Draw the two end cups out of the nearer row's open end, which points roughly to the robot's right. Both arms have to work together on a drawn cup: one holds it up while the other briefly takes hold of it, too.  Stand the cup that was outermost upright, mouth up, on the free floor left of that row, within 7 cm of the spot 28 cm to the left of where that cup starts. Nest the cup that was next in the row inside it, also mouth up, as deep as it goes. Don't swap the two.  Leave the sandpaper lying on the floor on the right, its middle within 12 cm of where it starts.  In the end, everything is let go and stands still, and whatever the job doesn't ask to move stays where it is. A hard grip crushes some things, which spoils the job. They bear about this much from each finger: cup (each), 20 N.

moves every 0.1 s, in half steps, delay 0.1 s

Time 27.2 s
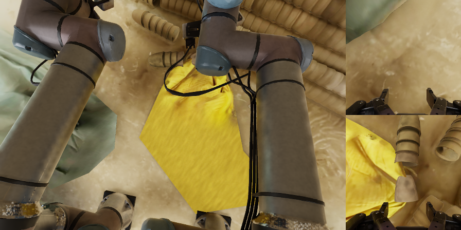C585 R520663314500600500496500600072 L430652323500600499470501595072

R492536500499492490506
R489546497499490490506
R487552497499490488500
R487554497499490488500
R489544497500492492500
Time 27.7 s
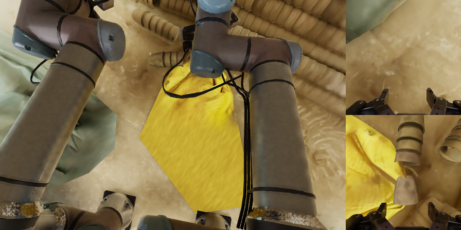C585 R519668315505600501491499600078 L430652323500600499470501596072

R491542496500492494500
R493542496499494494500
R495538497499496496500
R495538497
R497536497
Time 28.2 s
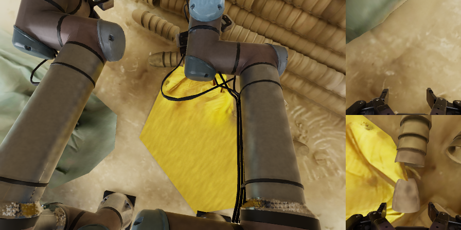C585 R518673315508600502488499599078 L430652323500600499470501596072

R497536497
R497532497
R497530497498498500495
R497528497498498500495
R497528497498498500495
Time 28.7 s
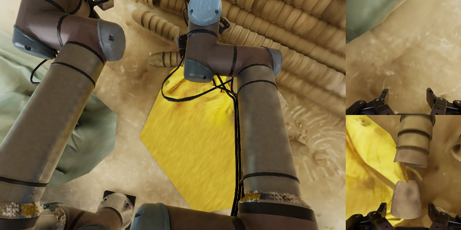C585 R518677315508600502488500599078 L430652323500600499470501596072

R499526496
R499526496
R499522496
R499520496
R500520498
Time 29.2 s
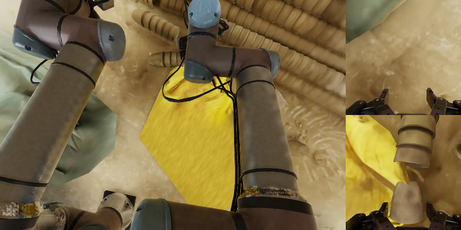C585 R518679315508600501487500599073 L430652323500600499470501596072

R501518498
R501518498
R501516498
R503514497
R505512497
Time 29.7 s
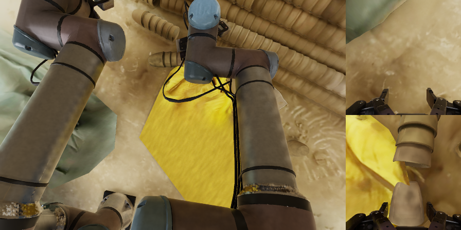C585 R518681315508600501487500599073 L430652323500600499470501596072

R505512497
R505510497
R505510497
R506510499
R506510499
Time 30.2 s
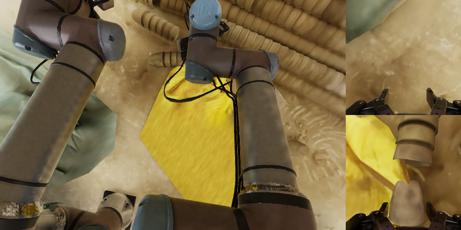C585 R519681315508600501487500599073 L430652323500600499470501596072

R506510499
R506508499
R506508499
R506506499
R504506499
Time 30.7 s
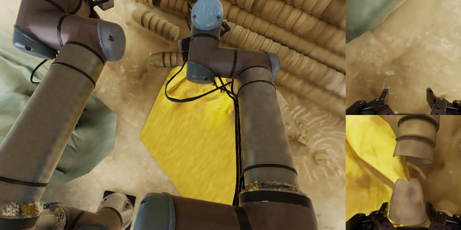C585 R520682315508600501487500599073 L430652323500600499470501596072

R504506499
R501506498
R500504498
R500504498
R500504498
R500504498
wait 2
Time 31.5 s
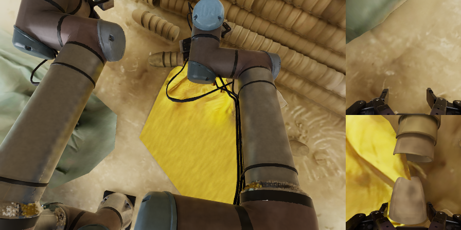C585 R521683315508600501487500599073 L430652323500600499470501596072

hold
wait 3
R500498500500500500492
R500498500500500500492
R500498500500500500492
hold
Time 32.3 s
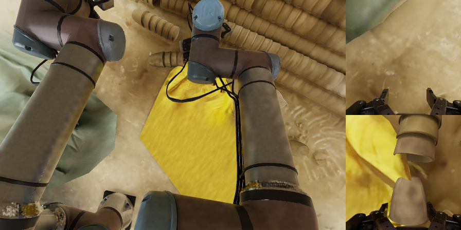C585 R521683314508600501487500599068 L430652323500600499470501596072

hold
hold
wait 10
R500500502502500500506
R500500502502500500506
R500500500500500500506
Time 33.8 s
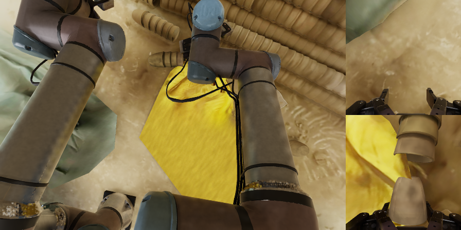C585 R521683315508600501487500599065 L430652323500600499470501596072

R500502498500500500506
R499504496
R499504496
hold
hold
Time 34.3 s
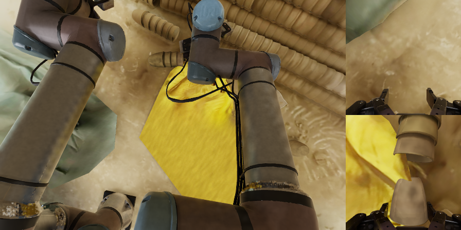C585 R521683314508600501487500599071 L430652323500600499470501596072

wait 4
R500498502500500500495
R500498502500500500495
R500498502500500500495
hold
hold
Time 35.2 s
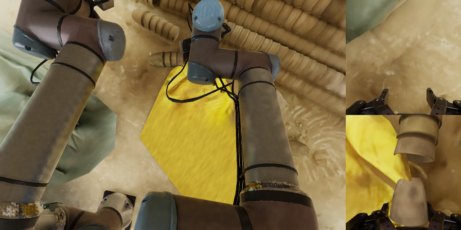C585 R521683314508600501487500599066 L430652323500600499470501596072

hold
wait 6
R500502500500500500506
R500502500500500500506
R500502500500500500506
R500502500500500500506
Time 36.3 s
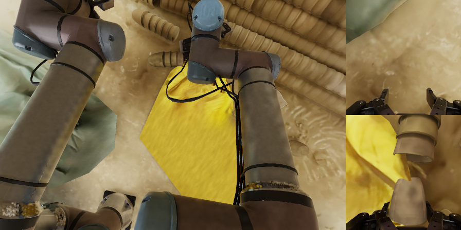C585 R521683315508600501487500599069 L430652323500600499470501596072

hold
hold
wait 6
R500500498500500500494
R500500500500500500495
R500500500500500500495
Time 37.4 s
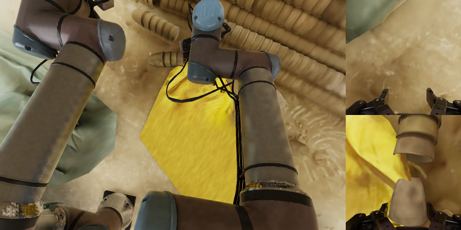C585 R521683314508600501487500599072 L430652323500600499470501596072

hold
hold
hold
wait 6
R500498500500500500505
R500498500500500500505
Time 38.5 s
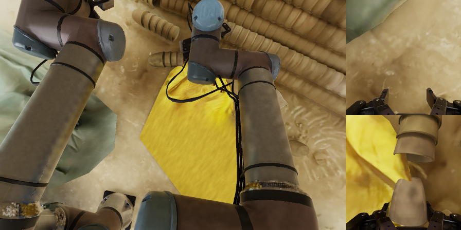C585 R521683315508600501487500599067 L430652323500600499470501596072

R500498500500500500505
R500500500500500500505
hold
hold
hold
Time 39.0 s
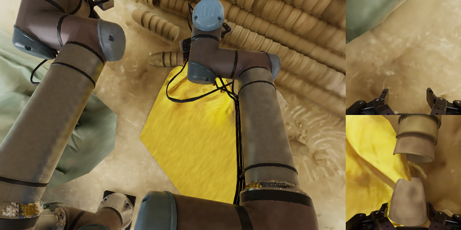C585 R521683315508600501487500599072 L430652323500600499470501596072

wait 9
R500500500500500500493
R500500500500500500493
R500500500500500500493
hold
hold
hold
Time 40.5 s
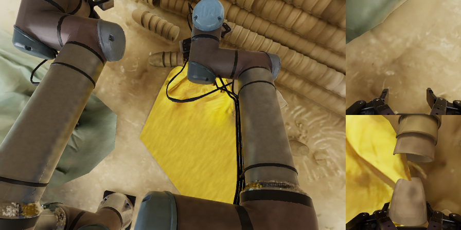C585 R521683315508600501487500599065 L430652323500600499470501596072

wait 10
R500492498502502483500
R498484499504502466500
R498476499506502451500
R496470499508502442500
R494468500508500436500
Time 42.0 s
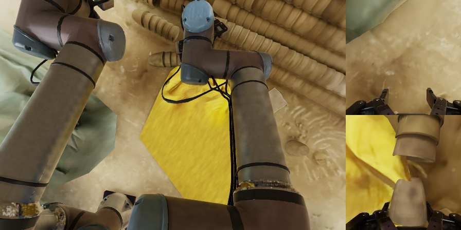C585 R521682314519598502488500599065 L430652323500600499470501596072

R492468500508500434500
R492468500508500436500 L511496495498500499500
R490466501507500440500 L521490493495500497500
R490460502508500450500 L531484490493502496500
R490456501506500459500 L538480488492502494500
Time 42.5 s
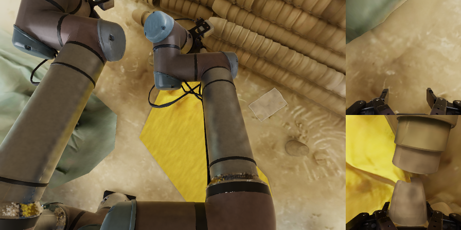C585 R520677314550586506488500599065 L430652322501600499470502595072

R492454500504500468500 L542478487490500492500
R492452500503500472500 L544478487490500492500
R492452500504498474500 L544476487490500492500
R492450500502498477500 L544478487488500493500
R490452501503494479500 L544480487488500493500
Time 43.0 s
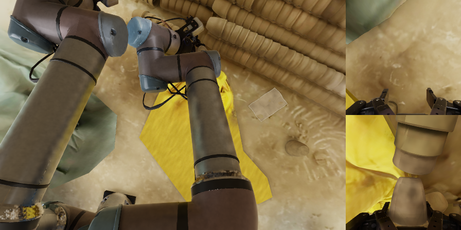C585 R519669314565575508488500599065 L437648320505600494471508595072

R487452499505488480500 L544480487488500493500
R483454498506480484500 L544482487488500493500
R479458497507472486500 L544480487488500493500
R474464496507462488500 L544480487487500491500
R468466496508454492500 L546480486487500491500
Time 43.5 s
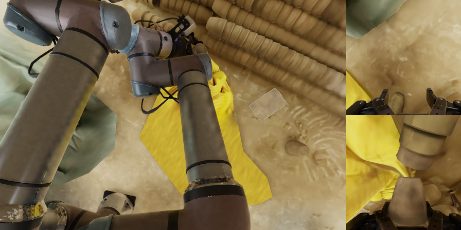C585 R517663314571569516479499598065 L443644319509599488471514595072

R464468495509446494500 L546482486487500491500
R461470493509442494500 L546482486488500493500
R459472494509438496500 L544482487488500493500
R457474492509436496500 L544480487488500493500
R457474492509434496500 L544480485488500493500
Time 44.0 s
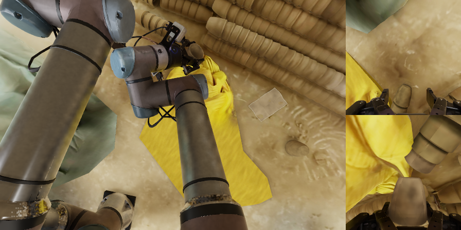C585 R511659313565566539452496587065 L450641317513597482472521594072

R455474493509434496500 L544480485488500493500
R455472493509434496500 L544480485488500493500
R457472492509434496500 L544482487488500493500
R457472492509434496500 L544482487488500493500
R456472491509434494500 L546482486488500493500
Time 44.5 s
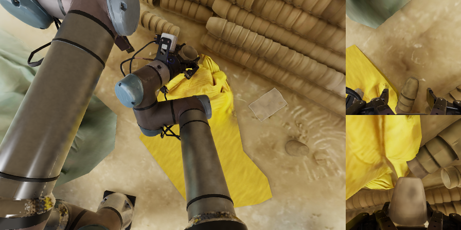C585 R505656313550563559427494568065 L456638315516596477473527592072

R456474491509434494500 L546480486488500493500
R456474491509434496500 L546480486488500493500
R456474491509434496500 L544480487488500493500
R454472491509434496500 L544482487490500492500
R454472491509434496500 L544484487490500492500
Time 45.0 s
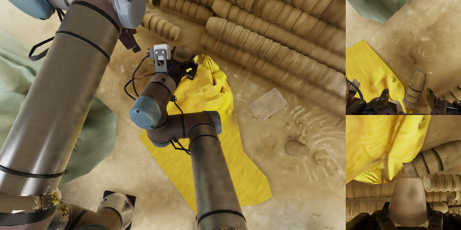C585 R499653311528559575408494539065 L462634313520594471474533591072

R454472491509434496500 L544486485490500492500
R454472489509434496500 L542490485490500494500
R456474489509436496500 L540494486493500496500
R466480490507450496500 L532496488495500497500
R469480491505454497500 L530500488
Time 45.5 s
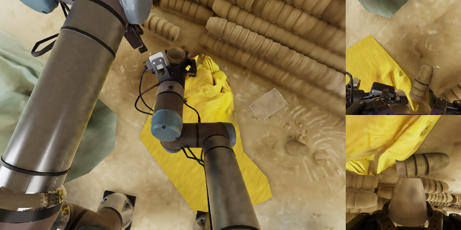C585 R491649310500556583400495503065 L469632311524591467475538589072

R471482493506456499500 L528502489
R473482492506460499500 L526504489498500499500
R473484492506460499500 L524504488
R473484492506462499500 L522502488
R476484494506464499500 L522502488
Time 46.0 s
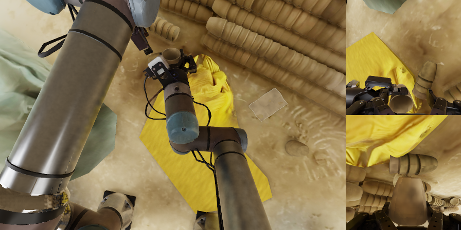C585 R487646309482553583402496481065 L473632309524591466476540589072

R478486493503466497500 L520502491
R480488495503470497500 L518502491
R482490494503472497500 L516502492
R484490494504474499500 L515502492
R484490496504476499500 L515502492
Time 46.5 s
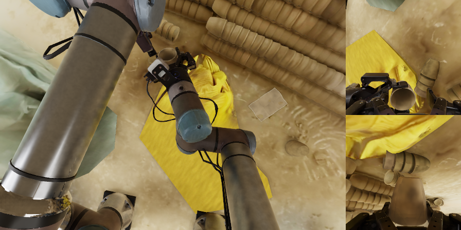C585 R484645308469552580406498465065 L475633308524591466476540588072

R486490495502478500500 L513502493
R487492497502482500500 L513502493
R489492499502484500500 L511502495
R491492498502486500500 L509500496
R492492500502488500500 L509500496
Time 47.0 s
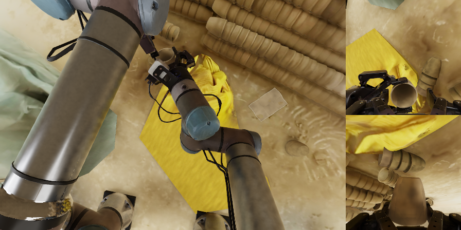C585 R482644307462552577410498457065 L477633307524591466476540588072

R494492500502488500500 L507500496
R494492500502488500500 L507500496
R494492500502488500500 L507500496
R494494500502488500500 L507500496
R494494500502488500500 L507500496
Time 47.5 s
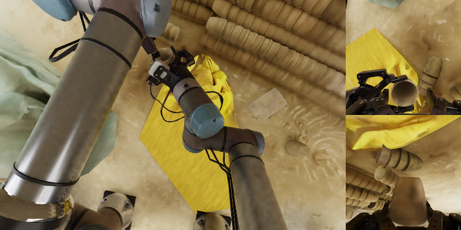C585 R480643307457551574413499450065 L478633307524591466476540588072

R493494498502488500500 L507500496
R493492498502488500500 L507500496
R491492498502488500500 L509500496
R492492500502488500500 L507502496
R494494500502490500500 L505502497
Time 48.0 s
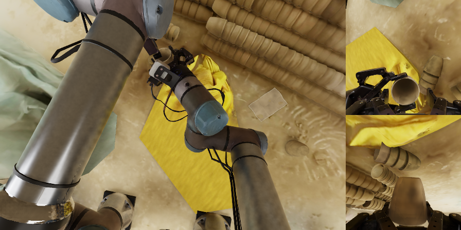C585 R479643307452551572416499445065 L479633306524591466476540588072

R496494501502494500500
R498496500
hold
hold
hold
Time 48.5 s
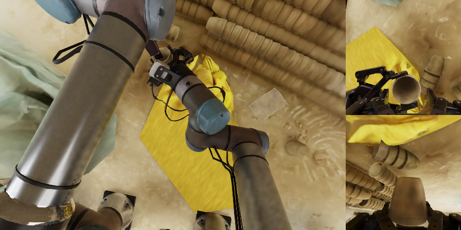C585 R479642307450550571418500443065 L479634306524591466476540588072

L501506498498500499500
L505512495
L506518492495502497500
L506520492
L506522492
L507524494
L507524494496500499500
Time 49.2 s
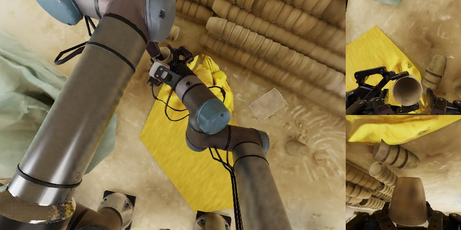C585 R479642307451550571418500443065 L480635305525590464477541588072

L507522494
L507520494
L505520495
L505520495
L505518495
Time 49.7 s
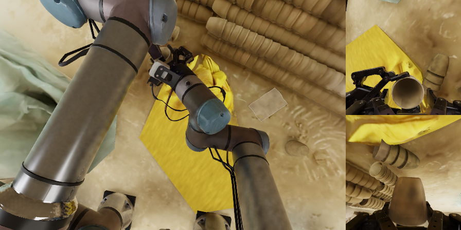C585 R479642307451550571418500443065 L481637304526589463477543588072

L505518495
L503516495
L503514495
L503512497
L503512497
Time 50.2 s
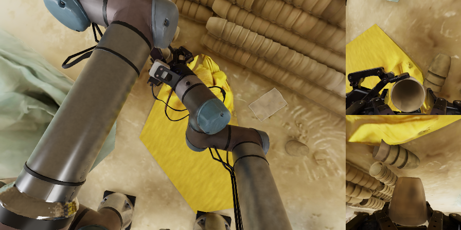C585 R479642307451550571418500443065 L482640303526589463477543587072

L503510497
L503510497
L501510498
L501510498
L501510498
